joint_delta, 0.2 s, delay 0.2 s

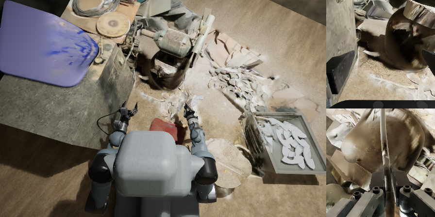R joints -89 79 32 102 151 -7 12, 454 -205 219, 92 25 -31, -39 73 -56, 9. L joints 102 -74 -31 -128 -21 14 -2, 416 203 352, 94 -15 -30, -11 -98 15, 86. Camera 40 -45 1421, 30 1 -96, 2 -100 -1

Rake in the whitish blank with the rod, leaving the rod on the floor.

R533464422478441488463491 L480480511514394519475479
